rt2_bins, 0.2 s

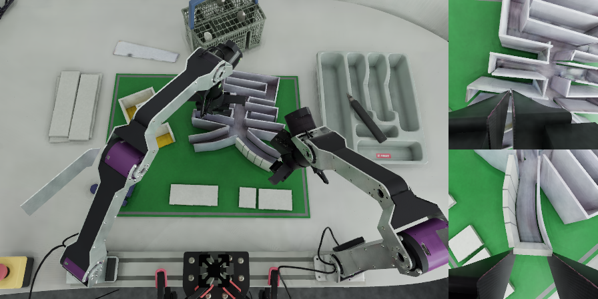R 267 -175 49, 18 18 -97, 72 -69 0, 44. L 411 11 72, 8 -6 -100, -8 -100 5, 0. Camera 0 -6 861, 35 -2 -94, -1 -100 1

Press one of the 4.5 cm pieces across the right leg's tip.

0 128 128 128 128 128 128 255 128 128 128 129 128 128 255
